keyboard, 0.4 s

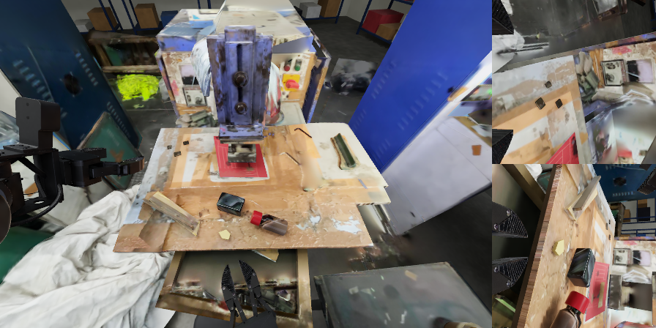R -25 490 78, -33 35 88, 93 -1 36, 24. L -320 366 328, 18 60 78, 97 2 -23, 105. Camera 482, 0 78 63, 100 0 0

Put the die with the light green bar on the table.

R> d27 f28 w14 k2 e10
